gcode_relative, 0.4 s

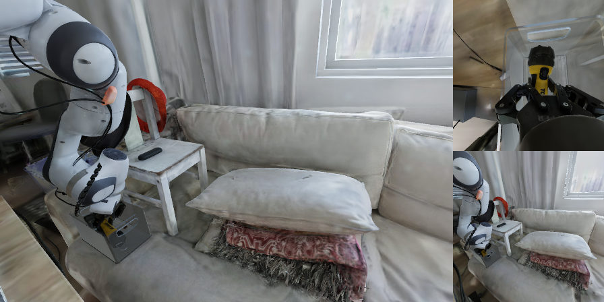R 339 307 59, -21 39 -90, 98 4 -21, 46. Camera 137 -480 655, 69 57 -45, 60 -80 -8

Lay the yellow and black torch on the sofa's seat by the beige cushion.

G91 G1 X-0.6 Y-6.3 Z68.9 A0.3 B-4.2 C0.0 S5.2
